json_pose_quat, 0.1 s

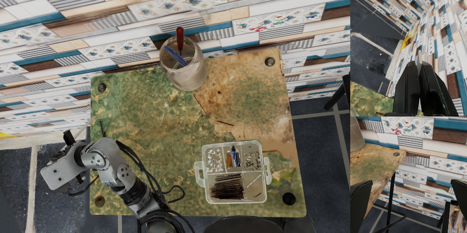R 243 -274 192, 87 40 -28, 40 -92 -6, 82. L 230 454 260, 0 95 -31, 79 19 59, 2. Camera 147 -5 870, 25 24 -94, -2 -97 -25
{"right": {"position": [0.243, -0.274, 0.192], "rotation": [0.143, -0.788, -0.147, -0.581], "gripper": 0.082}, "left": {"position": [0.230, 0.454, 0.260], "rotation": [0.255, -0.355, -0.728, -0.529], "gripper": 0.002}}

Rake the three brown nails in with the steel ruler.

{"left": {"position": [0.235, 0.450, 0.264], "rotation": [0.253, -0.357, -0.723, -0.536], "gripper": 0.000}}
